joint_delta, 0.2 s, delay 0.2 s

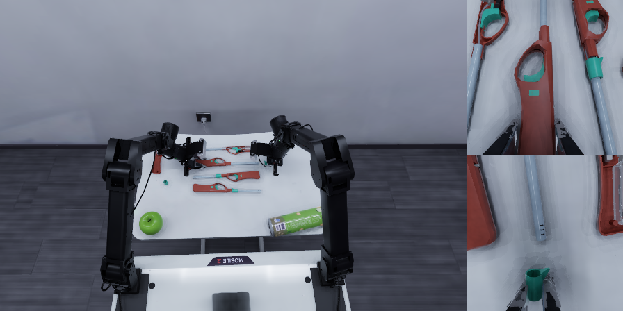R joints 14 129 88 -41 -13 -69, 420 -166 27, 4 25 -97, 99 -13 1, 13. L joints -10 142 93 -30 44 77, 440 98 14, -1 -73 -69, -100 2 -1, 30. Camera -96 -13 996, 50 -1 -87, -4 -100 -1

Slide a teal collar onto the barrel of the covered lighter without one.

R510536546479490461487 L500501500497494502486
